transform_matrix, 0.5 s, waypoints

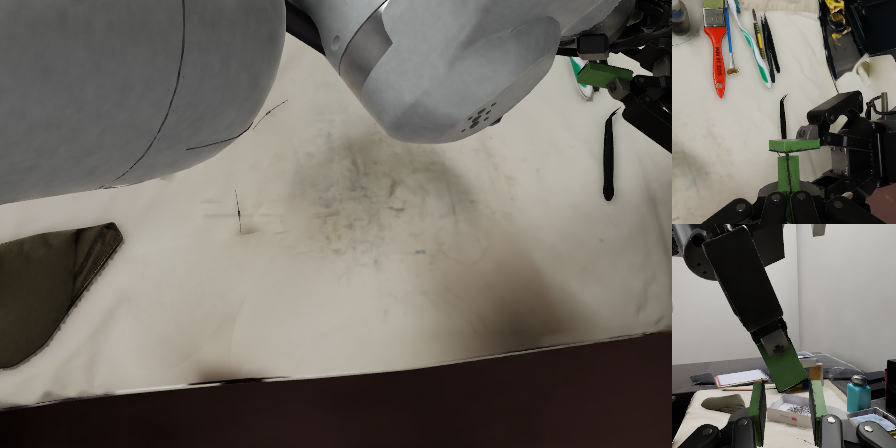R 411 -243 237, 15 95 26, 99 -15 -1, 35. L 413 -235 258, 37 -41 -83, -16 -91 37, 0. Camera -10 -3 841, 39 -2 -92, 0 -100 2
right matrix: -0.033 0.988 0.149 0.411 -0.262 -0.152 0.953 -0.243 0.965 -0.007 0.264 0.237; gripper: 0.035
left matrix: 0.914 -0.160 0.372 0.413 0.006 -0.913 -0.407 -0.235 0.405 0.375 -0.834 0.258; gripper: 0.000

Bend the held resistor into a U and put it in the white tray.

right matrix: -0.052 0.986 0.160 0.414 -0.269 -0.168 0.948 -0.227 0.962 0.006 0.274 0.232
left matrix: 0.913 -0.161 0.374 0.413 0.006 -0.912 -0.409 -0.237 0.407 0.376 -0.832 0.258
